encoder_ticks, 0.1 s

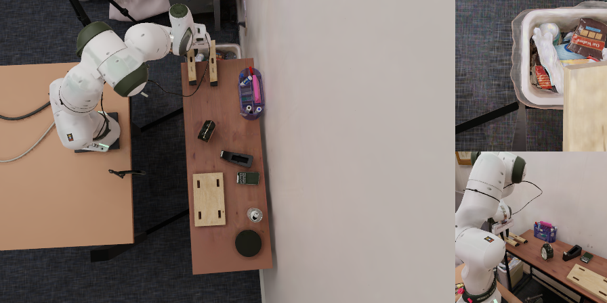R joints 11 33 27 -125 -40 150 25, 409 349 45, -1 0 -100, 100 -3 -1, 35. Camera 510 -334 1456, 2 14 -99, 100 -9 1
2173,2420,2354,624,1596,3759,2336,35

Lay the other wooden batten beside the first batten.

2180,2428,2344,627,1586,3766,2343,0
